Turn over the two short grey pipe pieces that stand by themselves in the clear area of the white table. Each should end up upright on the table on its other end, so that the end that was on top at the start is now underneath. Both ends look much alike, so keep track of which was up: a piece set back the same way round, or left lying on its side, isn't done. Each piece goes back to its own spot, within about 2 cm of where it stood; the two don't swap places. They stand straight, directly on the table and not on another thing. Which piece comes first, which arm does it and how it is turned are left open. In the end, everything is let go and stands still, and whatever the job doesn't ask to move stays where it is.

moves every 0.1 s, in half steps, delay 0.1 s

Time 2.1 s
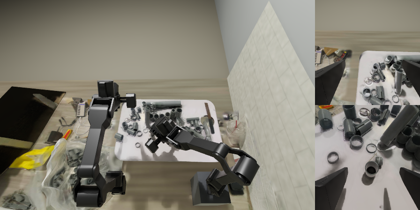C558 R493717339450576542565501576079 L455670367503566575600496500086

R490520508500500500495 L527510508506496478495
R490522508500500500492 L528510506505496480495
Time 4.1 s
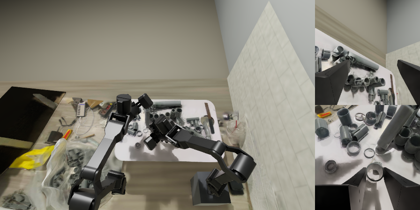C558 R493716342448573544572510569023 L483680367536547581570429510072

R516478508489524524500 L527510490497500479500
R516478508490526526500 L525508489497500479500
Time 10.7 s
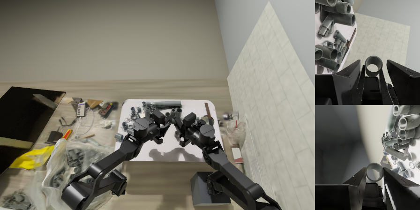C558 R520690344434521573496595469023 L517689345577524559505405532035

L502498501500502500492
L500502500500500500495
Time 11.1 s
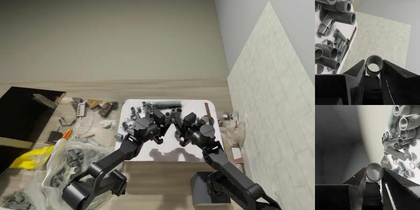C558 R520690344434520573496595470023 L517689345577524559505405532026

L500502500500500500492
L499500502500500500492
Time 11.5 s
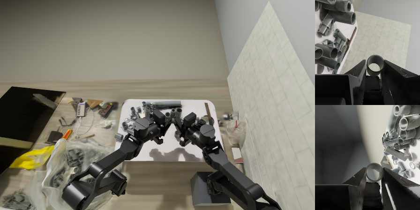C558 R520690344434520573496595470023 L517689345577524559505405532023

R500500500500500500531 L500500500500500500506
R500500500500500500531
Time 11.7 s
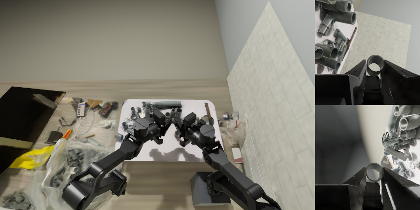C558 R520690344434521573496595470034 L517689345577524559505406532023

R510498502500502500520 L493500501
R520498505500504500500 L487502500
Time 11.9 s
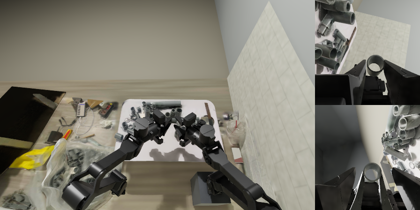C558 R521690344435521573496595469055 L517689346577524559505405532023

R524496509500506500500 L484506501504500506500
R524494511503508499500 L487510500508502510500
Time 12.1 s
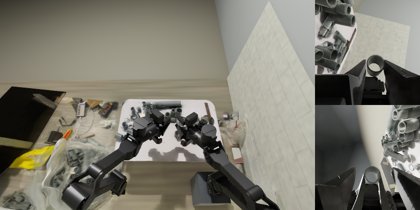C558 R524690345436521574496595469054 L515689346577524560506405531023

R523492513503510499500 L488516501513502519500
R522494515502510501500 L489520499517502525500
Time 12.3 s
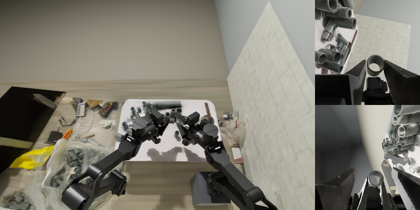C558 R526690346438521576495595470054 L514691346576526560511404527023

R519492516502510501500 L487522499517502530500
R519492516502508501500 L487524500519504531500
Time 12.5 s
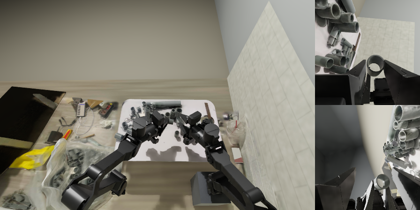C558 R528689347441520578494596471054 L513693346574530561522405521023

R519492516502508501500 L487524499519504531500
R522494515500510500500 L487524499519506531500
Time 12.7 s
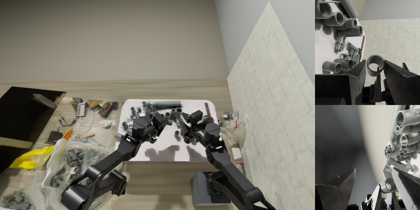C558 R530689349444520580493596472054 L512695346572533561532406514023

R520494514500510500500 L487524499516506532500
R520492514502510501500 L487522499516506532500
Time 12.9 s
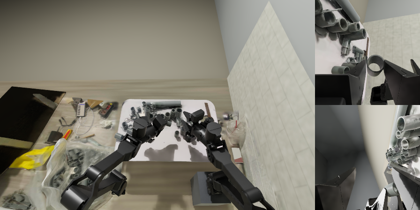C558 R531688350446520582493596472054 L510698345569537562542410507023

R520490514502510501500 L486522496516508532500
R520492514502510501500 L484522497516508532500
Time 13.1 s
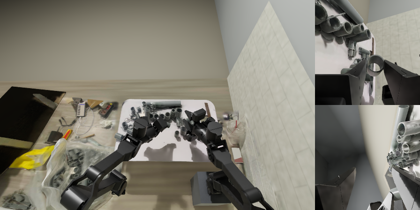C558 R533687351448519583492596473054 L509700345566541562552415501023

R520494514502510501500 L484524497516508532500
R520494514502510501500 L486524496516510532500
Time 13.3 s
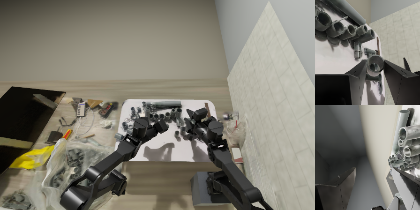C558 R535687352451519585491596474054 L508702345564545562561421495023

R521494512502508501500 L485522495516510532500
R523490513502508501500 L485522495514510531500
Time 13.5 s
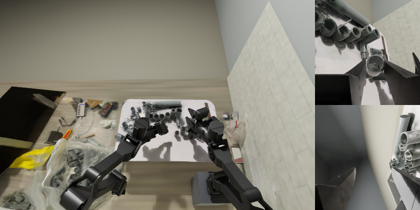C558 R538686354454518587490596474054 L506704344562548563569428488023

R523492513502510501500 L483524494514510533500
R521492512503510499500 L483522494514512533500
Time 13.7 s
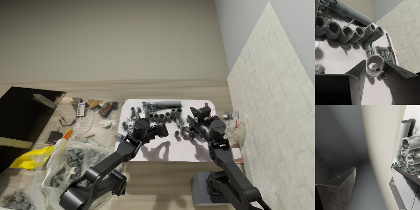C558 R540686355457518588489596475054 L505706344558551563575437482023

R521492512503510499500 L483522494514514533500
R524492511500510500500 L484522492514514533500
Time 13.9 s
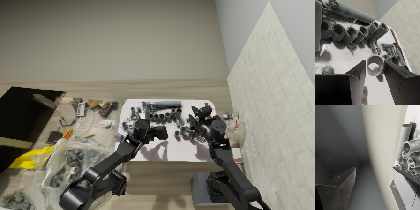C558 R542685356460518590488596476054 L503708343556555562581447475023

R522492510502508501500 L482522492512514532500
R522494510502510501500 L482522492511514534500
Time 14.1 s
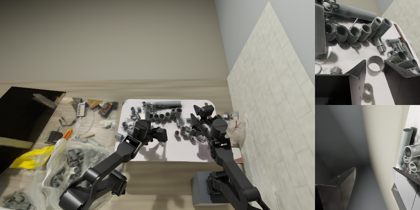C558 R544685357463518591488596476054 L501711342552558562585457469023

R522494510502510501500 L482522492511516534500
R522492510502508501500 L484518492512516532500
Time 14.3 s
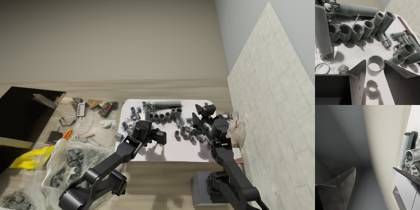C558 R546684358466517593487597478054 L500713341549561562587468462023

R515496507 L489512495507510519500
R509496504500504500500 L491514496503508517500
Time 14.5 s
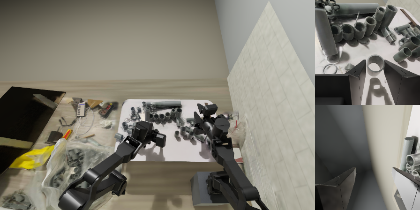C558 R549684359468517593486597478054 L498714341547563561587477457023

R507496503 L491514496505508518500
R505496503 L491512496506508516500
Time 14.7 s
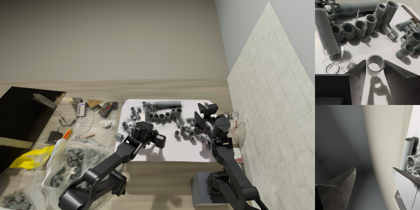C558 R549684359469517593486597478054 L497715340545565561587482454023

R504498502 L491514496503508512500
R502498501 L494512495503506512500
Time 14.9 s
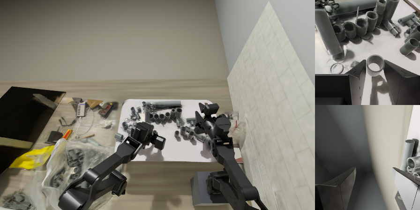C558 R550684359469517594486597478054 L496716340544566561587487452023

L493512497504506511500
L495512496502506510500
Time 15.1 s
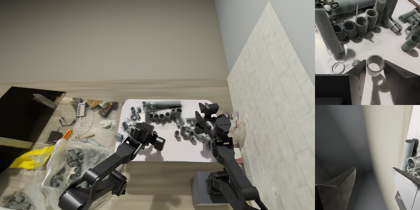C558 R549684359469517594486596478054 L496718340542567561586491450023

L495510497501504507500
L497510497500502504500
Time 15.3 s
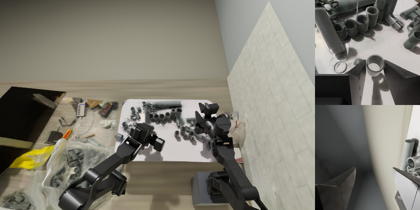C558 R549684359469517594486597478054 L496718339542567561585493448023

L496510498500502504500
L496512498
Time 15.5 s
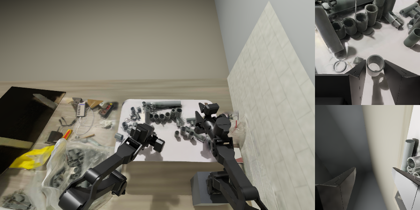C558 R549683359469517594486597478054 L495719339542568560585494448023

L496512498500502504500
L498510499502502505500
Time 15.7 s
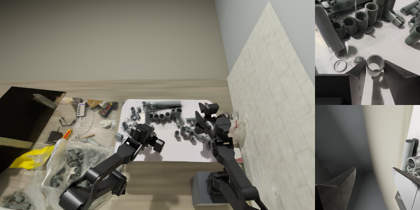C558 R549683359469517594486597478054 L495720339541568560585495447023

L498506499
L499506497500502504500
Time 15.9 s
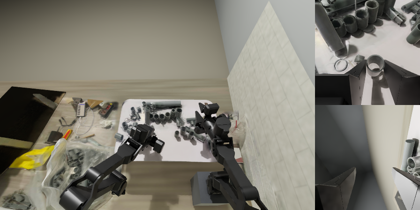C558 R550683359469517594486597478054 L495721339540568561585497447023

L497508497
L498508499
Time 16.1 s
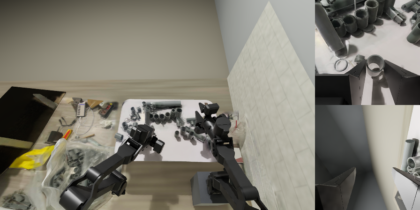C558 R550683359469517594486597478054 L495721339540569560584498446023

L499510497
L500508500500502500500
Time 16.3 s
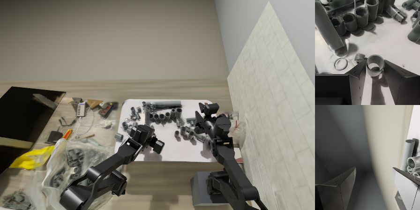C558 R550683359469517594486597478054 L494722339540569561584498446023

L498506499
L500506500
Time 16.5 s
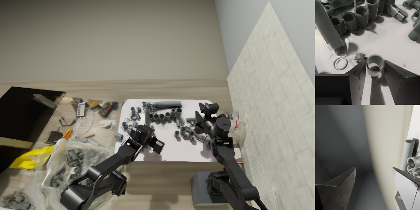C558 R550683359469517594486597478054 L494723339540569560584498446023

L501510498
L501506498
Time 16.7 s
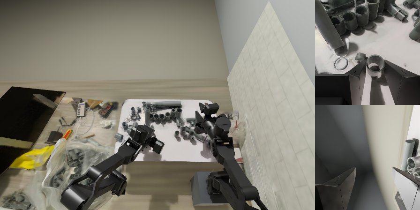C558 R550683359469517594486597478054 L494723339540569560584498446023

L501506498
L500506500
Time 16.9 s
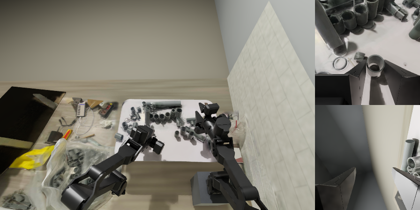C558 R550683359469517594486597478054 L494724339540569560584498446023

L498506499
hold
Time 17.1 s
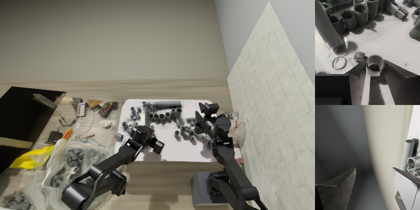C558 R550683359469517594486597478054 L494724339540569560584498446023

hold
hold
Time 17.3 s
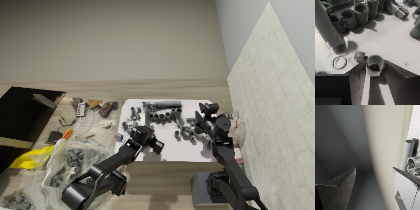C558 R550683359469517594486597478054 L494724339540569560584498446023

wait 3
L500500500500500500514
L500500500499500502514
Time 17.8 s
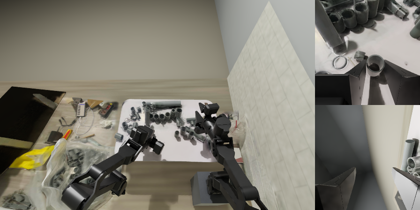C558 R550683359469517594486597478054 L494724339540569560584498446027

L500496500500500500509
L500492500
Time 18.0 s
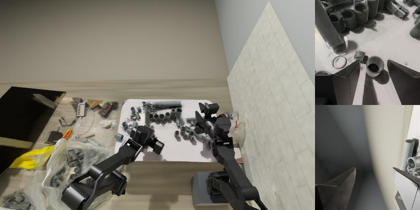C558 R550683359469517594486597478054 L494724339540569560584498446035

L502486501
L501480503
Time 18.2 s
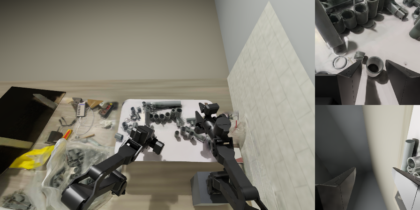C558 R550683359469517594486597478054 L494723339540569560584498446035

L503476503
L504474506
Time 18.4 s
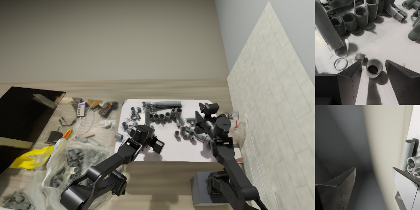C558 R550683359469517594486597478054 L494721339540569560584498446035

L506476507500500500506
L506476507500500500506
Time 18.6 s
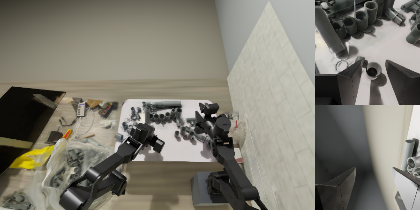C558 R550683359469517594486597478054 L495719340540569560584498446038

L505478509500500500507
L505482509
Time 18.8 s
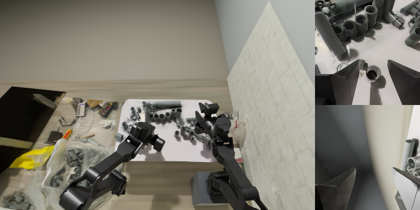C558 R550683359469517594486597478054 L496717341540569560584498446042

L503492503
hold
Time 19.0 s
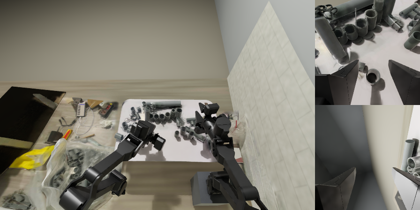C558 R550683359469517594486597478054 L496716341540569560584498446044

hold
hold
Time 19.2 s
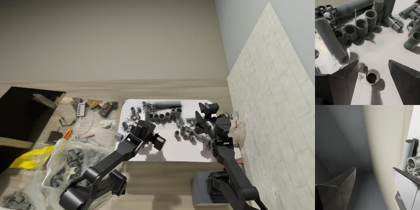C558 R550683359469517594486597478054 L496716341540569560584498446044

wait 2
L516496503500506500500
L559492505500516500500
L613488504499530502500
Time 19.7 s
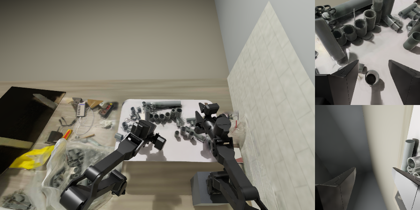C558 R550683359469517594486597478054 L500715341542570558581498442044

L645492497499536502500
L640500488499534502500
